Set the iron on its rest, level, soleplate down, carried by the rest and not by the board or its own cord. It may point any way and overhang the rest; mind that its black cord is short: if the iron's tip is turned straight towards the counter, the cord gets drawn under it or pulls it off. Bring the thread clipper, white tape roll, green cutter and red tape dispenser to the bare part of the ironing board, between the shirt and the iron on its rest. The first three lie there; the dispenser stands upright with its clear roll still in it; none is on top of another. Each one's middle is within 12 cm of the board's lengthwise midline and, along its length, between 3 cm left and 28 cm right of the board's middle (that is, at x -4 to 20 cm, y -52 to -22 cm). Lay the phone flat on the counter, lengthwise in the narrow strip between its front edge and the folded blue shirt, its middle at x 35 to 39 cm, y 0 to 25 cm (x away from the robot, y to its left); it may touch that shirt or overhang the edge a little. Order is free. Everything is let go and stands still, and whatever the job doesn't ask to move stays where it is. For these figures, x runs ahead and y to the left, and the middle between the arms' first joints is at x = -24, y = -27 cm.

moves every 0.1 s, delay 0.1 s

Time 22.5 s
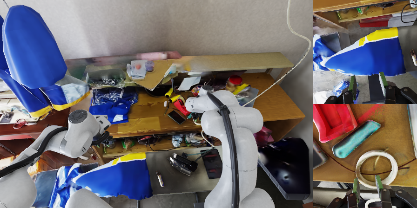C548 R575764439500600500594500533036e567632342 L420709358499599517600499506048e397626231

R492498499499497500500
R493499499499497500500
R493498500500497500500
R492499500500497499500
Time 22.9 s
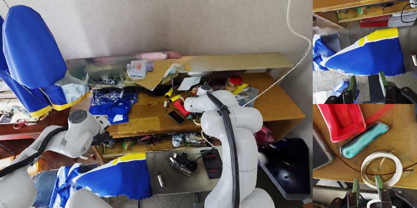C548 R572764439500600500593500537036e567631342 L420709358499599517600499506048e397626231

R495499499
R498499499
hold
hold
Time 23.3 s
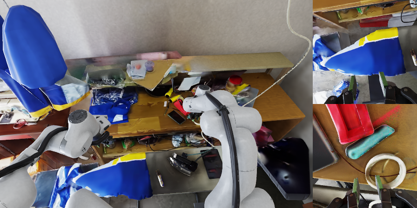C548 R570764440500600500592500539036e566631342 L420709358499599517600499506048e397626231

hold
hold
hold
hold
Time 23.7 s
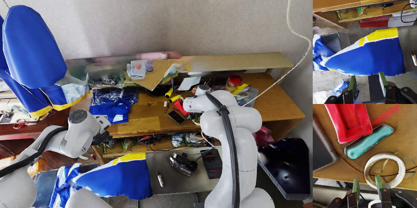C548 R570763439501600500592499539036e566632342 L420709358499599517600499506048e397626231

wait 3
R500506499500499500500
R500511499
R500513500
R500509502
R500505502
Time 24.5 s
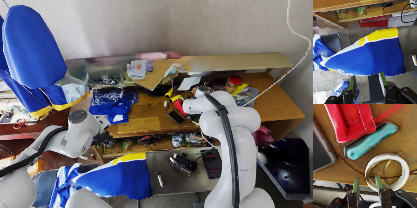C548 R570767439501600499592499540036e566633343 L420709358499599517600499506048e397626231

R500506502
R500509501
R499510502
R499507502
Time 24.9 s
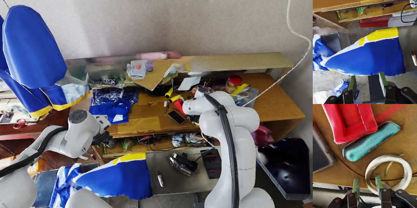C548 R570769438501600499592499540036e566634344 L420709358499599517600499506048e397626231

R500503502
R500501502
hold
hold
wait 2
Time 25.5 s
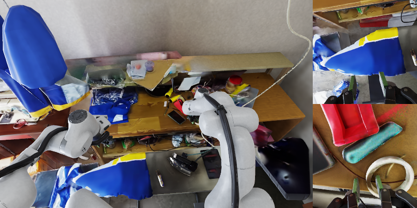C548 R570770439501600499592499540036e566635344 L420709358499599517600499506048e397626231

hold
hold
R500500500500499501464
R500500500500499501464
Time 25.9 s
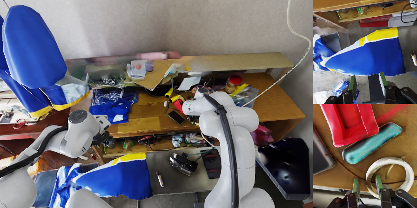C548 R570771439501600500592500540034e566635344 L420709358499599517600499506048e397626231

R501500500500500500467
R500499500500500500477
R500500500500500500486
R501500500500500500490
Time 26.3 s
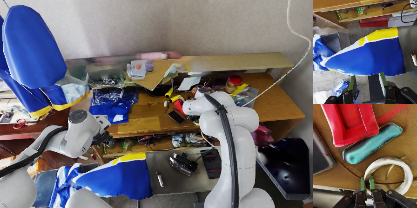C548 R570771439500600500592500540010e566635344 L420709358499599517600499506048e397626231

R501491500500500500490
R500482500500500500490
R500475499
R500477497
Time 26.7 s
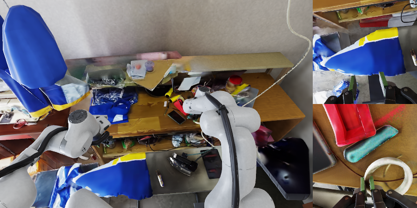C548 R570766440500600500592500540010e566633343 L420709358499599517600499506048e397626231

R501489497
R500498498
R501502499
hold
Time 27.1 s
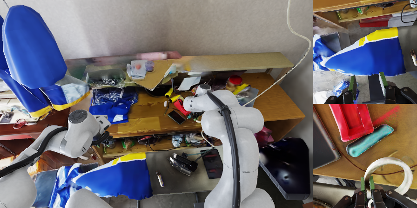C548 R570762439500600500592500540010e567630341 L420709358499599517600499506048e397626231

hold
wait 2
R489500492
R479500484
R471499477
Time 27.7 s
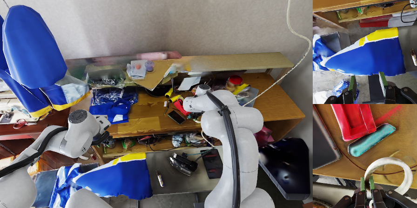C548 R568762438500600499592500540010e566630340 L420709358499599517600499506048e397626231

R473498477
R475499478
R474499478
R473499478
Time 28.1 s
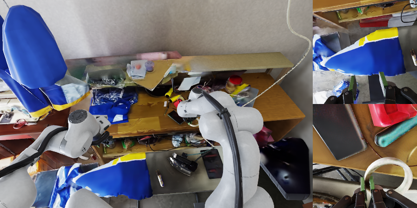C548 R556762429500600499592500540010e562625335 L420709358499599517600499506048e397626231

R474499478
R475499478
R474499478
R473499477
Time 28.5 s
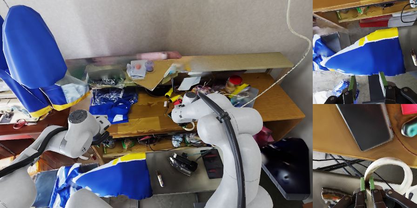C548 R545762420500600499592500540010e558622331 L420709358499599517600499506048e397626231

R474499478
R475499478
R474499478
R474499478
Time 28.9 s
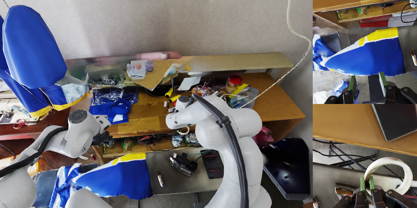C548 R535762412500600500592500540010e556619327 L420709358499599517600499506048e397626231

R474499478
R474499479
R474500478
R474502478
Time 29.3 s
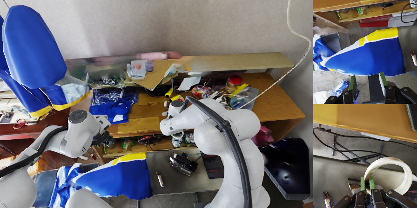C548 R522762403500600500592500540010e552617322 L420709358499599517600499506048e397626231

R475503478
R476504478
R476505477
R477508477
